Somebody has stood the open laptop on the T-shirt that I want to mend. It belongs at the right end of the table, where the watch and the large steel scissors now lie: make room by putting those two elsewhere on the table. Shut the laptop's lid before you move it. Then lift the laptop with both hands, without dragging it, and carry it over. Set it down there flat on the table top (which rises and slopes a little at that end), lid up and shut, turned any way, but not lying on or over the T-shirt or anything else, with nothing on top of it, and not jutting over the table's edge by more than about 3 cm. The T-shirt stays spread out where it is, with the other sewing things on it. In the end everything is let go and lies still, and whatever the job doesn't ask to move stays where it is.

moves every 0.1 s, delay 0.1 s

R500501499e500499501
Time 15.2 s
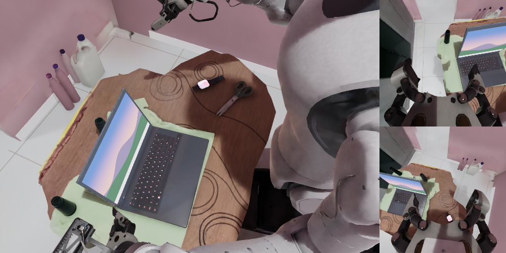C560 R474629416419558503504500600121e581638442 L449659269428561533540498592121e566652264

R499505496503498500500e501497504
R499510491506495499500e502493508
R499516487509492498500e502489511
R500522484511490497500e503486515
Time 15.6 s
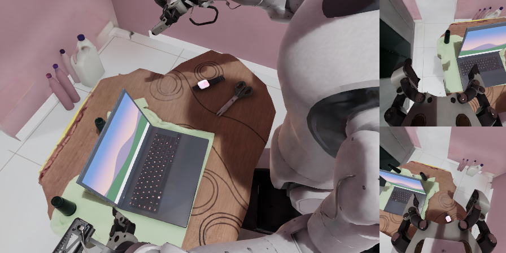C560 R473632412419559502497493600121e582636445 L449659269428561533540498592121e566652264

R503530482513488496500e504482517
R507537482514486495500e506479519
R513546484514485493500e507475520
R520553488514485491500e509472521
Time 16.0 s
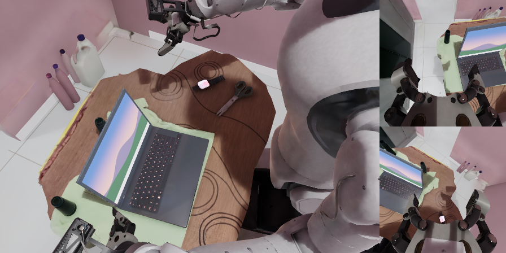C560 R475646404423563498477476594121e584628452 L449659269428561533540498592121e566652264

R528560493514485490500e510470520
R536564498513485489500e512468519
R546568505512485487500e513466518
R555567512510486485500e514464516
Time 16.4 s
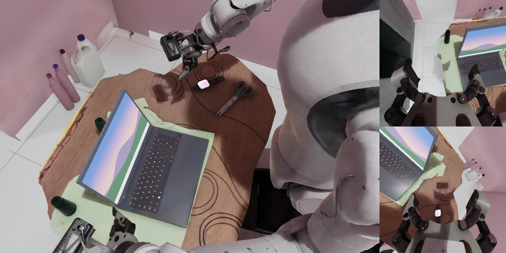C560 R489671401434574493453466581121e589616459 L449659269428561533540498592121e566652264

R563565519509488484500e515464514
R570560525507491484500e516464511
R575554528505493483500e517464509
R578546530504494483500e516465506
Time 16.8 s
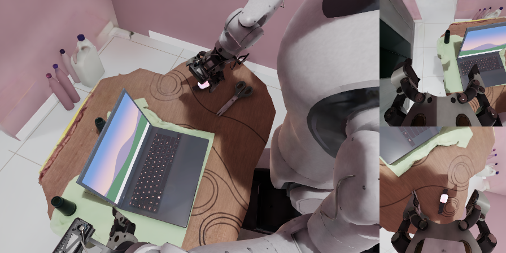C560 R516695408453588491434472570121e594602464 L449659269428561533540498592121e566652264

R577537530503496484500e516467504
R574529529502499485500e515470502
R569522525501500487500e513473501
R562516521500501488500e512477500
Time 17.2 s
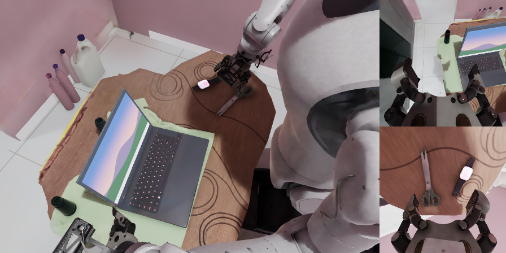C560 R545707418471595491427484567121e600591465 L449659269428561533540498592121e566652264

R552510517500501490500e510481499
R536505513500501494500e508486499
R520502508500501497500e505492499
R508501504e502497500
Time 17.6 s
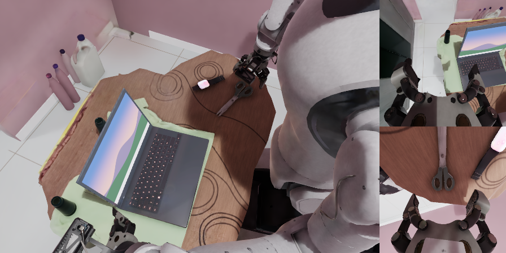C560 R561710423481598491427492568121e603585465 L449659269428561533540498592121e566652264

R501500502
hold
hold
hold
R499510501500500499484
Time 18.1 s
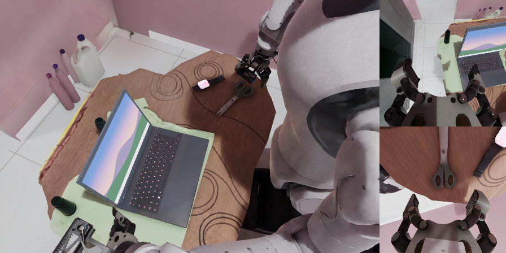C560 R561710423481598491427492568121e603586465 L449659269428561533540498592121e566652264

R497521501500500499484
R495525498500500500475
R496524497500500500484
R498518497500500500491
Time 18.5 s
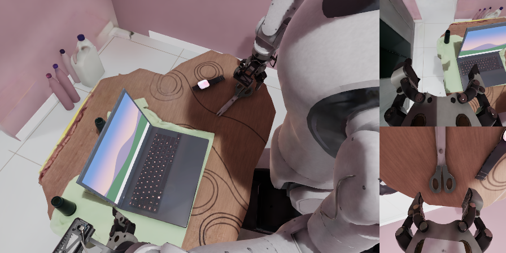C560 R559719424482598492427492568092e601591465 L449659269428561533540498592121e566652264

R499513497
R500510497
R499510497
R500507498499500499461
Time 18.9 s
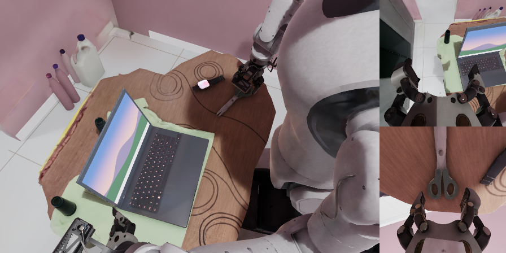C560 R558723424482598492427492568092e599596465 L449659269428561533540498592121e566652264

R501503498499500499461
R500500499500500500474
R500500499500500500487
R500500499500500500487
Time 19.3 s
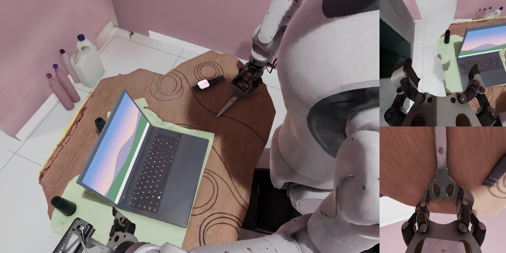C560 R559724423482598491427493568066e598597465 L449659269428561533540498592121e566652264

R500500499500499500487
R499488499
R497475499
R491469500
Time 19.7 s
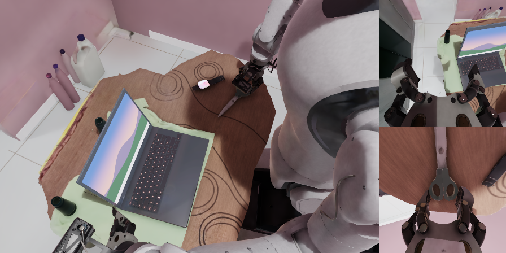C560 R559719422483598491427494568066e599594465 L449659269428561533540498592121e566652264

R487470500
R490482500
R494493501
hold
